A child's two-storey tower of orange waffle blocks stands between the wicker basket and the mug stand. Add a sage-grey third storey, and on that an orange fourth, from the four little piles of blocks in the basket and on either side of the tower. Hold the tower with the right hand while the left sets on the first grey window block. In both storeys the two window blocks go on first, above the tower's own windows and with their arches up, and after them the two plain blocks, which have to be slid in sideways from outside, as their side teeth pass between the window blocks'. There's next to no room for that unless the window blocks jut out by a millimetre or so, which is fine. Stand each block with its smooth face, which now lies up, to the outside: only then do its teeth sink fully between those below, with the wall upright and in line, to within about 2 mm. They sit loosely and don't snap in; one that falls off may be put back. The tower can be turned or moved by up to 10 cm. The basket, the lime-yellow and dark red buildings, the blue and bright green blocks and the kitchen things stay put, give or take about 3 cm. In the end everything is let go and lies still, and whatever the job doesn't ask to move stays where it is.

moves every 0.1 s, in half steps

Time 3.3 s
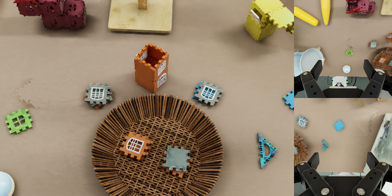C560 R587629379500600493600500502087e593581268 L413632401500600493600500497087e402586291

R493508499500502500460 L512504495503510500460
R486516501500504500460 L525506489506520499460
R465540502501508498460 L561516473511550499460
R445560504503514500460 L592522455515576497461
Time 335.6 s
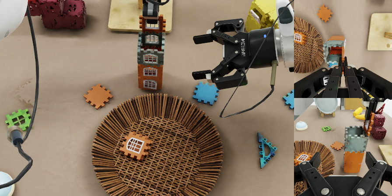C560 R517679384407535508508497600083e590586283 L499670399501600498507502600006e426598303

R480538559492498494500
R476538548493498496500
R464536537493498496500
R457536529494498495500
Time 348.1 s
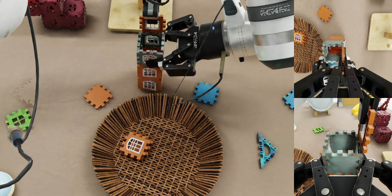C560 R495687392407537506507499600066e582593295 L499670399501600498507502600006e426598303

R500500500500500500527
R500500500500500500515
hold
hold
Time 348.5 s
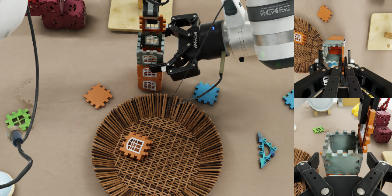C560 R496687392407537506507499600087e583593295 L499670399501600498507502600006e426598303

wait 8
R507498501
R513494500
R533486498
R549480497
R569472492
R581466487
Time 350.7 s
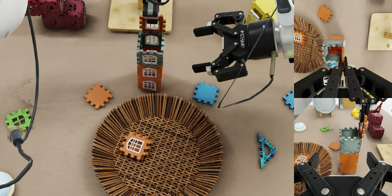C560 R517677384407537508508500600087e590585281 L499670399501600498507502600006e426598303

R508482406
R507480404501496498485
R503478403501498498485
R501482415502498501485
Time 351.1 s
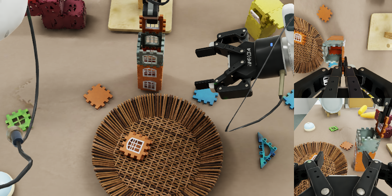C560 R518675372408538507508501600073e591582270 L499670399501600498507502600006e426598303

R500480419
R499480429
R497482438
R496482445
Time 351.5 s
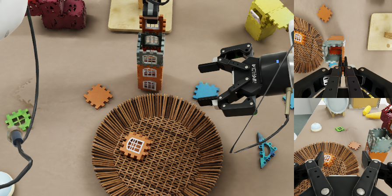C560 R519673362408538507508501600072e591580261 L499670399501600498507502600006e426598303

R493484458
R493486465
R493486471
R493488474
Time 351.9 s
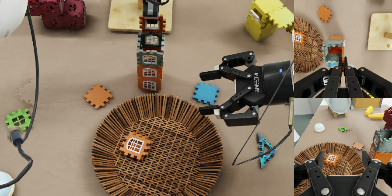C560 R519673357408538507508500600072e592580255 L499670399501600498507502600006e426598303

R492488475
R492486475
R491486480
R491488482
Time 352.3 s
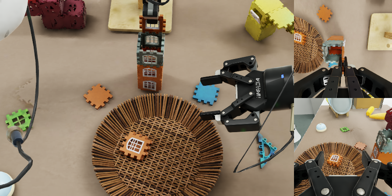C560 R519672355408538507508500600072e592580252 L499670399501600498507502600006e426598303

R492488485
R491490489
R491490492
R490490497
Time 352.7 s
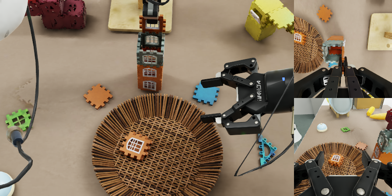C560 R519672353408538507508500600072e592580251 L499670399501600498507502600006e426598303

R491490498
R491490498
R491490498
R493492499
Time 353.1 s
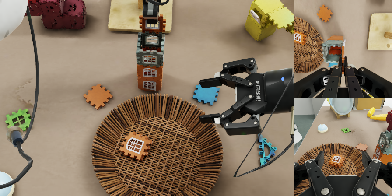C560 R519671353407537507507500600072e592580250 L499670399501600498507502600006e426598303

R496494502
R497498503
hold
hold
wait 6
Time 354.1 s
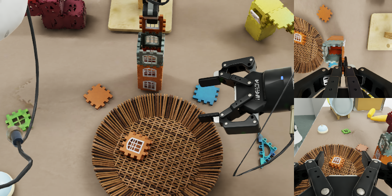C560 R518671353407537507507500600072e592580250 L499670399501600498507502600006e426598303

hold
hold
hold
hold
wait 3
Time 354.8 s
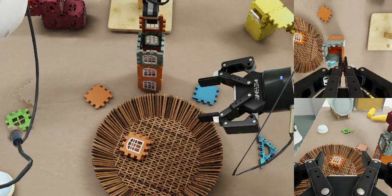C560 R518671353407537507507500600072e592580251 L499670399501600498507502600006e426598303

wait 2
L498500499500502500494
L498500499500506500494
L498500496
L498500496
L498500496
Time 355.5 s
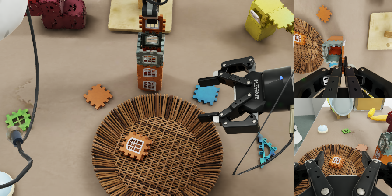C560 R518671353407537507507500600072e592580251 L499670399501600498509502600006e426598303

L499500494
L499500494
L498500496
L498500496
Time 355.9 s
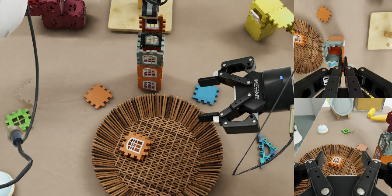C560 R518671353407537507507500600072e592580251 L499670398501600498510502599006e426597303

L499500494
L498500496
L498500496
L498498496
L497498497
L497498497
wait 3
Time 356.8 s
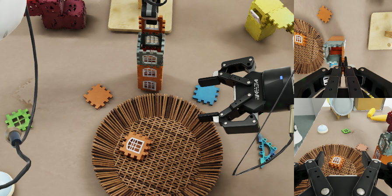C560 R518671353407537507507500600072e592580251 L499670398501600498510502599006e425597303

hold
hold
hold
hold
hold
hold
hold
hold
hold
hold
hold
hold
L502502501
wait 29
L500500500500500500522
L500500500500500500522
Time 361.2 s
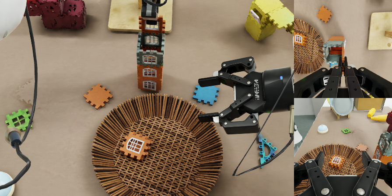C560 R518671353407537507507500600072e592580251 L499670398501600498510502599012e425597303

L500500500500500500522
L500500500500500500510
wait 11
R496502499 L500494500
R488506498 L500488500
R473516495500500497500 L500470500
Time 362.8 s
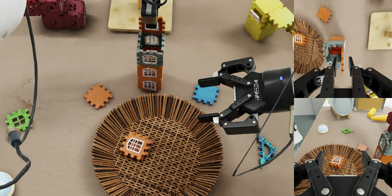C560 R518671353407537506507500600072e592580251 L499669398501600498510502600028e425597303

R455524494 L500452500
R439536496496502483500 L495428496499502502500
R428548499492506472500 L489412491497504503500
R418552502486510454500 L461398481499526504500
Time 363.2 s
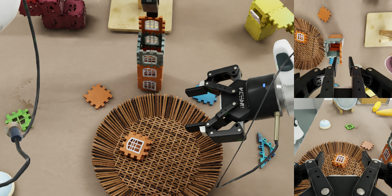C560 R511676350411545505506501600072e590580250 L499661399502600500511500599028e425597302

R414550504482514441500 L436392473501546506500
R412548505481516427500 L390398457501580506500
R411544509482518422500 L353404445501602506500
R430528515487516447500 L375434447499584504500
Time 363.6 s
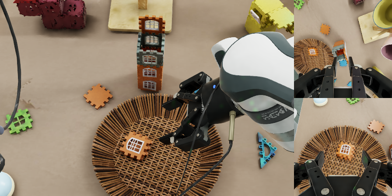C560 R501683346434575503512507599072e587580250 L487646398501600502545498590028e420592297

R432528519488518451500 L365458434496590505500
R452524523490516468500 L403484438495568503500
R448532522488518459500 L389494431495584503500
R449524520492516470500 L412498440494566501500
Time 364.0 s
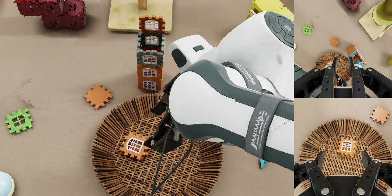C560 R497687346453588502519507598072e584580254 L472642393499600501575500567028e413586288

R446530520490518455500 L399498437494586501500
R445534519491520445500 L389500436497602500500
R452544517489522439500 L402500442498604499500
R456550515487524440500 L422502450498596499500
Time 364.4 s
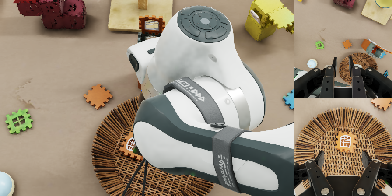C560 R494691346482598504527501596072e580582263 L458641388498600500596502526028e409582280

R462544518489520454500 L454502462498568496500
R465540517490516468500 L477504471498546496500
R466526513490512484500 L491504480498526496500
R468516507492508494500 L494504485499514494500
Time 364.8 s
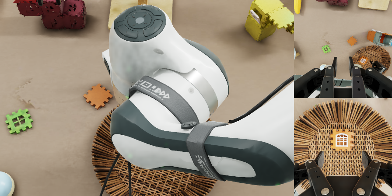C560 R493697348500600502534498594072e577584274 L454641385498600500600502504028e407581276

R472506503494506498500 L496502486501508496500
R474502499 L496500486501506496500
R476500498 L494498485
R477502496 L493498486
